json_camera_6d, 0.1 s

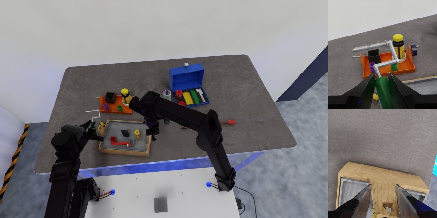R -56 105 842, 2 55 84, 13 83 -55, 33. L -323 62 767, 13 -62 77, 98 21 1, 18. Camera 881, -1 -55 -83
{"right": {"position": [-0.056, 0.105, 0.842], "rotation": [0.991, -0.122, 0.058, 0.134, 0.828, -0.545], "gripper": 0.033}, "left": {"position": [-0.323, 0.062, 0.767], "rotation": [0.168, -0.756, -0.633, 0.978, 0.211, 0.008], "gripper": 0.018}}

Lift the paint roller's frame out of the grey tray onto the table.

{"right": {"position": [-0.056, 0.105, 0.842], "rotation": [0.991, -0.122, 0.057, 0.134, 0.827, -0.546], "gripper": 0.064}, "left": {"position": [-0.343, 0.082, 0.770], "rotation": [0.167, -0.806, -0.568, 0.969, 0.242, -0.058], "gripper": 0.000}}
